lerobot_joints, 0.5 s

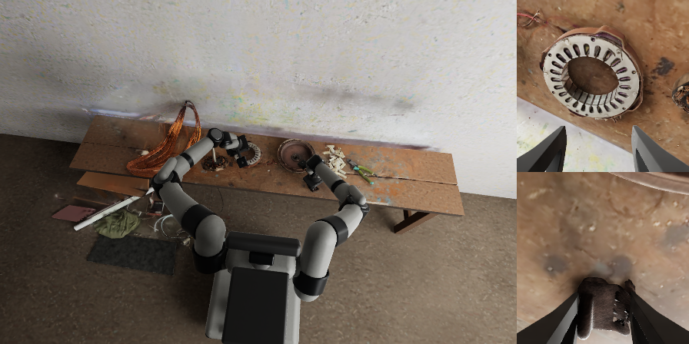R joints -46 32 -58 -76 28 70 -27, 456 -226 13, -3 -4 -100, 67 -75 1, 34. L joints -59 42 -60 -82 -40 -31 -53, 535 145 152, 26 -14 -95, -38 89 -24, 45. Camera -155 10 1281, 46 3 -89, 10 -99 2
{"right_j1.pos": -46.1, "right_j2.pos": 31.8, "right_j3.pos": -58.2, "right_j4.pos": -75.6, "right_j5.pos": 28.2, "right_j6.pos": 70.4, "right_j7.pos": -27.0, "right_grip.pos": 38, "left_j1.pos": -58.7, "left_j2.pos": 42.4, "left_j3.pos": -59.5, "left_j4.pos": -82.1, "left_j5.pos": -40.0, "left_j6.pos": -30.6, "left_j7.pos": -53.0, "left_grip.pos": 50}

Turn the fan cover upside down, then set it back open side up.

{"right_j1.pos": -48.3, "right_j2.pos": 42.7, "right_j3.pos": -57.3, "right_j4.pos": -88.6, "right_j5.pos": 39.4, "right_j6.pos": 65.2, "right_j7.pos": -21.3, "right_grip.pos": 0, "left_j1.pos": -52.5, "left_j2.pos": 32.9, "left_j3.pos": -61.4, "left_j4.pos": -90.7, "left_j5.pos": -33.4, "left_j6.pos": -5.2, "left_j7.pos": -51.5, "left_grip.pos": 51}
